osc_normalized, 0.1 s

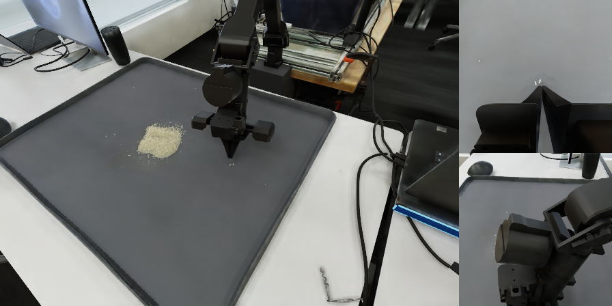R 498 134 31, 36 10 -93, 26 -97 0, 0. Camera 791 367 457, -51 -42 -75, -56 82 -7

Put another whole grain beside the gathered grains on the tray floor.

[0.013, 0.005, -0.010, 0.000, 0.000, 0.000, 1.00]
